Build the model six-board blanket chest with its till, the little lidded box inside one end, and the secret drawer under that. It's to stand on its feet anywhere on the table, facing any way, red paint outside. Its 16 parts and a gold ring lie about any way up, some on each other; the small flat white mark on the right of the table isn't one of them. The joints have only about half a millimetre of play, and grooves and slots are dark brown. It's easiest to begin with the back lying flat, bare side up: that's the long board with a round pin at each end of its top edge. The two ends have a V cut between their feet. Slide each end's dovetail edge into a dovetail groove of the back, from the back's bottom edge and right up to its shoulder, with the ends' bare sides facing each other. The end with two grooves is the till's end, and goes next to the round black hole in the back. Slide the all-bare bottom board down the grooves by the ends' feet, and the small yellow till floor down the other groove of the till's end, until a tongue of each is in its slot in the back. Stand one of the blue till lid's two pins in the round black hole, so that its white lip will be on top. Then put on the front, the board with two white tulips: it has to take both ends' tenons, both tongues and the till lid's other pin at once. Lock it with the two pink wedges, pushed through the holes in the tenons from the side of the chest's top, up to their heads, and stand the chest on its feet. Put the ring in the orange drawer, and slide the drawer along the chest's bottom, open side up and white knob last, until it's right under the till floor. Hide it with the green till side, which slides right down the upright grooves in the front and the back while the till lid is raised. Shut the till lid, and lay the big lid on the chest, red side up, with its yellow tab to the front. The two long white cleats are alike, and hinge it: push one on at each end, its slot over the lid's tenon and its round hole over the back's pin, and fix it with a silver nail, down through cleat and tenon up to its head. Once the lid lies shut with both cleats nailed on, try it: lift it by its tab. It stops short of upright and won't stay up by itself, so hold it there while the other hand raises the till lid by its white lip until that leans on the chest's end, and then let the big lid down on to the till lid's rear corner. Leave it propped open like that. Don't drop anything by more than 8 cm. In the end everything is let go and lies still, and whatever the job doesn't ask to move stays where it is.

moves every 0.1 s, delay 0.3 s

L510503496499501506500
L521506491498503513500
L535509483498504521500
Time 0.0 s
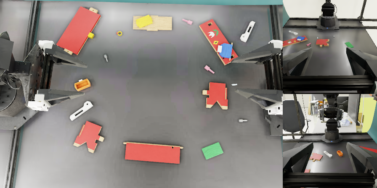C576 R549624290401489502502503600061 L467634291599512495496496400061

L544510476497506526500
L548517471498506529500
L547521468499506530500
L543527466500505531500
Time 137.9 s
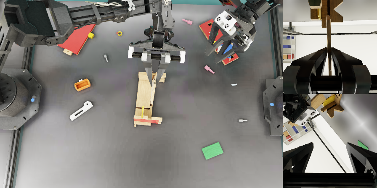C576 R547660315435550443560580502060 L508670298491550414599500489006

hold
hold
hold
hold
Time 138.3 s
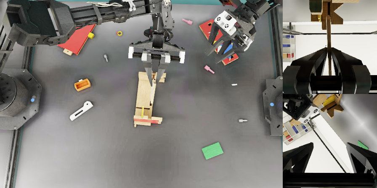C576 R547660315435550443560580502060 L508671298491550414599501490006

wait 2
L500502501504500500495
L500503502509500499495
L500503501512500498495
L500499501513500497495
L501494498514501496495
L500494498514501496495
L500494498514501496495
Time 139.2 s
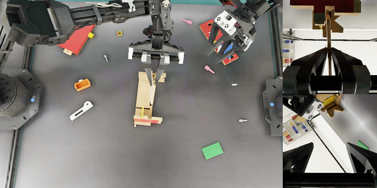C576 R547660315435550443560580502060 L507675300491557418600503491006

L500494499514501496495
L501495499513501496495
L501495499512501496495
L500497498508500497495
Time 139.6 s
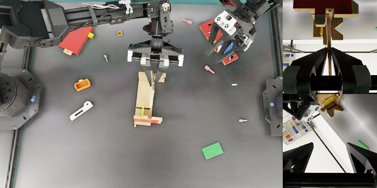C576 R547660315435550443560580502060 L507676300492568427600501490006

L500498498504500498495
L500498498503501498495
L500498499502501498495
L500499498
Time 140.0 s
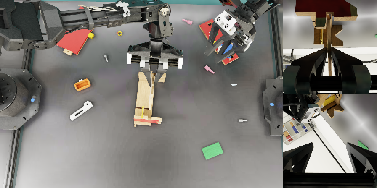C576 R547660315435550443560580502060 L507678301493575435599500490006

L500499498
L500497498
L500496498
L500496499
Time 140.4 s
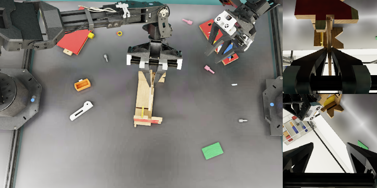C576 R547660315435550443560580502060 L507680301493576435600500490006

L500496499
L500495499
L500495500
L500495499
L501496500
L501497499
